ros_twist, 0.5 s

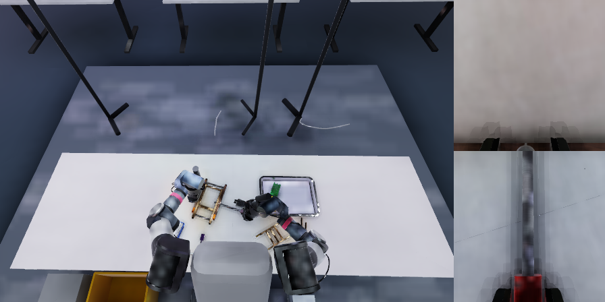R 327 -72 20, 15 49 -86, 95 -31 -1, 22. L 418 216 18, 0 0 -100, 95 -31 0, 33. Camera -103 4 1400, 53 2 -85, 2 -100 -1

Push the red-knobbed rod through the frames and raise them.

right_twist: {linear: {x: 0.012, y: 0.038, z: 0.001}, angular: {x: 0.00, y: 0.00, z: 0.00}}
right_gripper: {position: 0.000}
left_twist: {linear: {x: 0.000, y: 0.000, z: 0.000}, angular: {x: 0.00, y: 0.00, z: 0.00}}
left_gripper: {position: 0.034}
